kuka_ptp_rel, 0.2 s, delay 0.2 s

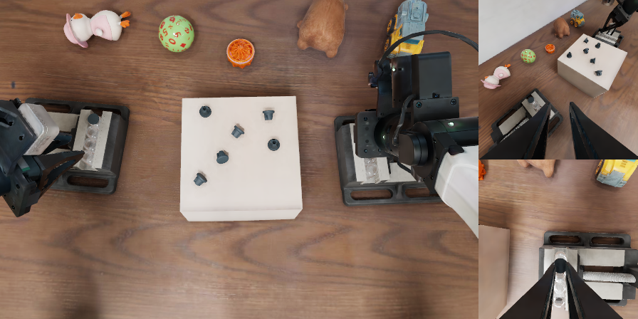R joints 7 98 61 -30 1 2, 384 -205 88, 41 3 -91, 8 -100 0, 15. L joints 18 75 55 -46 48 58, 304 226 202, 51 -59 -62, -76 -65 0, 26. Camera 151 -2 712, 27 1 -96, 3 -100 -1

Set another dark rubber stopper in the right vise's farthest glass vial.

R: PTP_REL {A1 -0.06, A2 0.11, A3 -0.19, A4 0.25, A5 -0.02, A6 -0.05}
R: GRIP(10.5)
L: GRIP(27.5)
